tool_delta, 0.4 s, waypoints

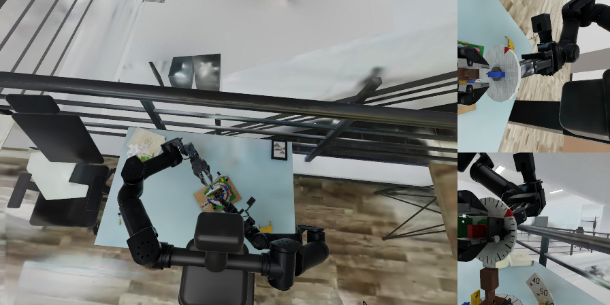R -39 1139 208, -69 5 72, 11 99 4, 32. L -87 1127 277, 45 49 -75, -88 11 -46, 20. Camera 1427, 2 93 37, 100 -2 0

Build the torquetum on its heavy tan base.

R506514445490492497501 L506510460508498490501
